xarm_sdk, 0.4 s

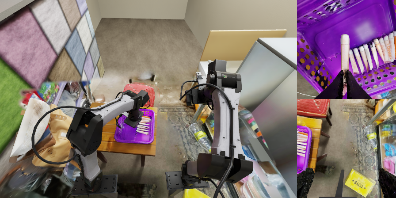R 276 -275 308, 43 0 -90, -1 -100 -1, 94. L 281 34 97, 4 4 -100, 83 -55 1, 7. Camera -125 -19 810, 64 -4 -76, -5 -100 1
right.set_servo_cartesian([275.6, -275.4, 307.5, -179.6, -25.6, -0.6])
right.set_gripper_position(850)
left.set_servo_cartesian([280.8, 34.2, 97.3, 179.5, -3.1, 56.5])
left.set_gripper_position(62)

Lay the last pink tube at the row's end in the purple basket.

right.set_servo_cartesian([275.4, -275.4, 307.5, -179.6, -25.6, -0.6])
left.set_servo_cartesian([263.4, 8.3, 62.3, 179.6, -9.4, 66.0])
left.set_gripper_position(22)
